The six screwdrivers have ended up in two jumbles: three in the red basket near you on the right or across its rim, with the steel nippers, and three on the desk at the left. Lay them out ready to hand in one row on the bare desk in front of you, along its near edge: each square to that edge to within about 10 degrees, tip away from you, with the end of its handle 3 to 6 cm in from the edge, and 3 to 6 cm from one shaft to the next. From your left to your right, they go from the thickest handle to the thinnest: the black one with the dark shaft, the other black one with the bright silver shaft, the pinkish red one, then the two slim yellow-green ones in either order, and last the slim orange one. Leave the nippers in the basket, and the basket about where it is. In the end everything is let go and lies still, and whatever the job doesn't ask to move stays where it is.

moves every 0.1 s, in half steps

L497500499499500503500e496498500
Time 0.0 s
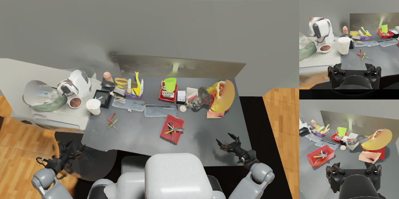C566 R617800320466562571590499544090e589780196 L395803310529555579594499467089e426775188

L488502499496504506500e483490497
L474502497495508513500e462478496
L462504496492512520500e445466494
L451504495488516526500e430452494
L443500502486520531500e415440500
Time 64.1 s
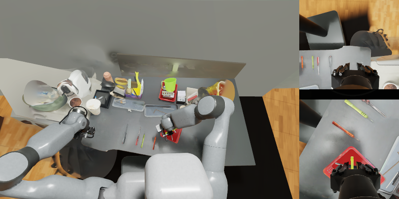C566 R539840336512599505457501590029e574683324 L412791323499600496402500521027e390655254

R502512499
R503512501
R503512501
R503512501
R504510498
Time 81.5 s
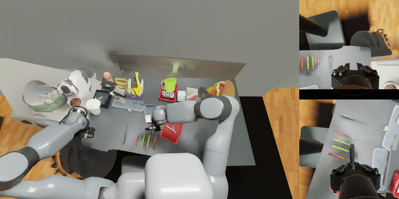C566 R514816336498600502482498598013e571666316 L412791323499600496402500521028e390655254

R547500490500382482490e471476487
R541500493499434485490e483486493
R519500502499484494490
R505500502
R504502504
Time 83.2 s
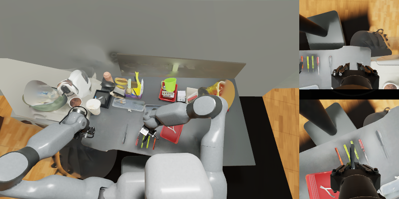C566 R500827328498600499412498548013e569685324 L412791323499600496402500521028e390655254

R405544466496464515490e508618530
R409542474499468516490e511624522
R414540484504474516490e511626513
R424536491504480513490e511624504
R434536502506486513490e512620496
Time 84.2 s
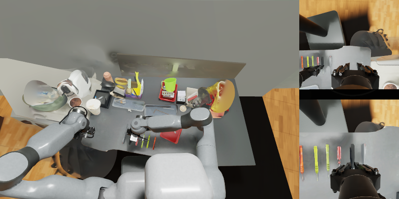C566 R472842331482598509403481516013e572734325 L412791323499600496402500521028e390655254

R496512504e506532490
R497504504e504514496
hold
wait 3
R501504502
R501508502
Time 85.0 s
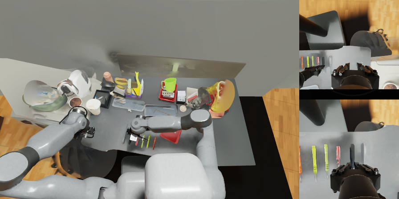C566 R471844332482598509403480517013e573738324 L412791323499600496402500521028e390655254

R500512500
R500510500
R501510497
R499510498e503520492
R498510496e503522492
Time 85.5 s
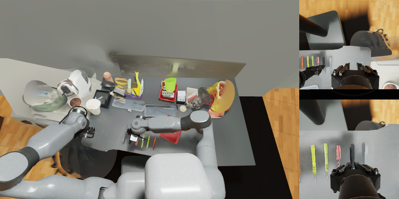C566 R471847332482598509403480517013e573740323 L412791323499600496402500521028e390655254

R498510496
R500510500
R500500500
hold
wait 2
R500500500500500500517
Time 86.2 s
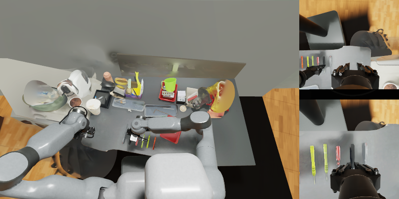C566 R471847332481598509404480517013e573742322 L412791323499600496402500521028e390655254

R500500500500500500517
R500502500500500500515
R504504498499500498505
R505506497
R505506497
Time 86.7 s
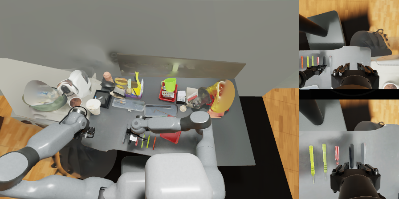C566 R470846332481598509404479517028e573741323 L412791323499600496402500521028e390655254

R505506497
R510492497
R512480496
R509468500
R504464503
R541452502500500500500
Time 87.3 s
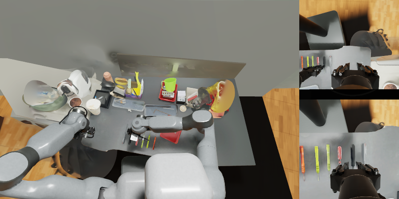C566 R473842331482598508403481517029e575739323 L412791323499600496402500521028e390655254

R578438499500500496500e576466496
R599432502499502494500
R597432501500500496500
R599432502500500496500
R599432502500502496500
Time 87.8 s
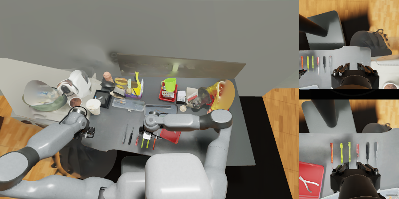C566 R494827329487599506402486516029e594729321 L412791323499600496402500521028e390655254

R599430502500502496500e582424475
R599432502502502495500e579418470
R601430506503502492500
R601432501501502493500
R597432503500502496500
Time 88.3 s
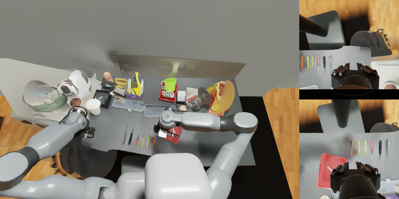C566 R522809327493600505402493517029e615712310 L412791323499600496402500521028e390655254

R599432502500502496500e574432437
R597432503502502495500e569426432
R600430504502502495500
R599430502502502495500
R598432500502504495500
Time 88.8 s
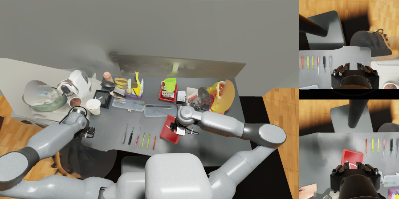C566 R547793326499600504401499516029e631701294 L412791323499600496402500521028e390655254

R594432500500504496500e551460414
R595432502500502496500e546460413
R562456507
R517482507
hold
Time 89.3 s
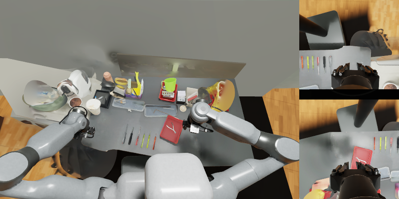C566 R561783326502600504401502517029e639696281 L412791323499600496402500521028e390655254

hold
hold
hold
hold
hold
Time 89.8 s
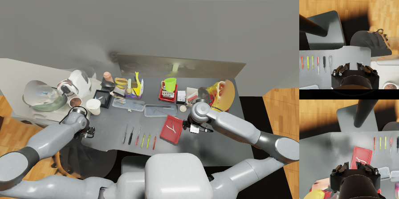C566 R561783326502600504401501517029e639696281 L412791323499600496402500521028e390655254

hold
hold
hold
hold
hold
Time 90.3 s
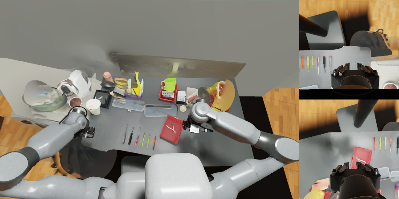C566 R561783326502600504401501517029e639696281 L412791323499600496402500521028e390655254

hold
hold
hold
hold
hold
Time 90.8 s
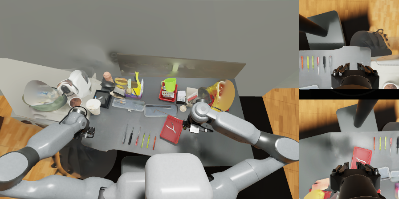C566 R561783326502600504401501517029e639696281 L412791323499600496402500521028e390655254

done
